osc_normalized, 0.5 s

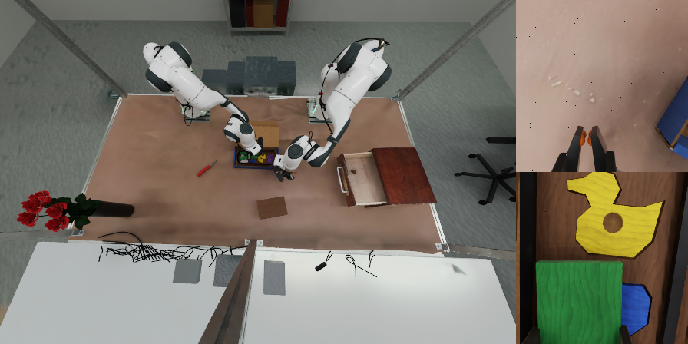R 385 -48 29, -1 0 -100, 100 5 -1, 58. L 549 197 94, 0 0 -100, -87 -49 1, 29. Camera 854 35 1063, -31 -2 -95, -2 100 -1

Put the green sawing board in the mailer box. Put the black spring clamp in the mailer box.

[-0.001, -0.001, -0.001, 0.000, 0.000, 0.000, 0.61, 0.000, 0.000, 0.000, 0.000, 0.000, 0.000, 1.00]
